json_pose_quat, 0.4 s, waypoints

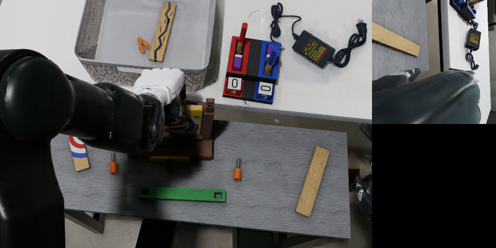R 398 -300 43, 74 38 -55, 62 -7 78, 44, tips -29 80 169, -31 143 177, -32 98 117, -51 101 113, -69 103 108. L 475 82 141, 1 -27 -96, 100 3 0, 11, tips -12 103 166, -14 136 176, 0 104 118, 20 108 119, 38 109 119. Camera 150 50 875, 36 3 -93, 8 -100 0
{"right": {"position": [0.398, -0.300, 0.043], "rotation": [0.174, 0.583, 0.661, 0.440], "gripper": 0.044, "thumb": [-0.029, 0.080, 0.169], "index": [-0.031, 0.143, 0.177], "middle": [-0.032, 0.098, 0.117], "ring": [-0.051, 0.101, 0.113], "little": [-0.069, 0.103, 0.108]}, "left": {"position": [0.475, 0.082, 0.141], "rotation": [0.097, 0.690, 0.711, -0.094], "gripper": 0.011, "thumb": [-0.012, 0.103, 0.166], "index": [-0.014, 0.136, 0.176], "middle": [0.000, 0.104, 0.118], "ring": [0.020, 0.108, 0.119], "little": [0.038, 0.109, 0.119]}}

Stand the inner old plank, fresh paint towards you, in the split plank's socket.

{"right": {"position": [0.399, -0.300, 0.043], "rotation": [0.169, 0.583, 0.661, 0.442], "gripper": 0.051, "thumb": [-0.029, 0.081, 0.168], "index": [-0.031, 0.142, 0.177]}, "left": {"position": [0.475, 0.082, 0.137], "rotation": [0.094, 0.689, 0.712, -0.091], "gripper": 0.000, "thumb": [-0.012, 0.103, 0.167]}}
